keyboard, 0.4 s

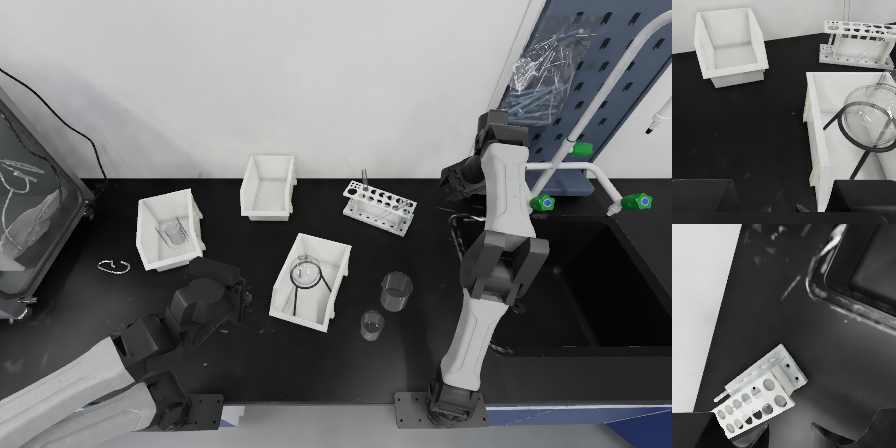R 282 594 580, 2 90 43, 39 39 -83, 36. L -215 673 320, 27 51 82, 95 -1 -31, 21. Camera 812, 0 78 62, 100 0 0

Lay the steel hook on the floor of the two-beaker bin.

R> a19 f18 w26 e3 j3 x1 L> a57 f11 w13 q7
